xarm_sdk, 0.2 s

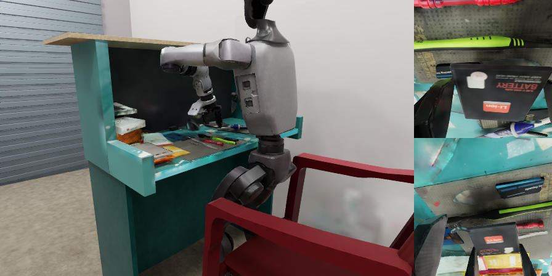R 172 -98 106, 7 33 -94, -99 17 -1, 75. L 189 29 71, 2 -34 -94, 100 1 2, 62. Camera -523 729 276, 71 -66 -25, -68 -73 0
right.set_servo_cartesian([172.4, -98.2, 106.1, -179.3, 19.7, -99.5])
right.set_gripper_position(788)
left.set_servo_cartesian([188.7, 28.8, 70.6, 178.8, 19.7, 89.9])
left.set_gripper_position(646)

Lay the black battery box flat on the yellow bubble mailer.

right.set_servo_cartesian([173.4, -110.0, 119.0, -180.2, 19.8, -99.0])
right.set_gripper_position(830)
left.set_servo_cartesian([173.3, 86.3, 70.7, 180.0, 19.9, 111.2])
left.set_gripper_position(475)
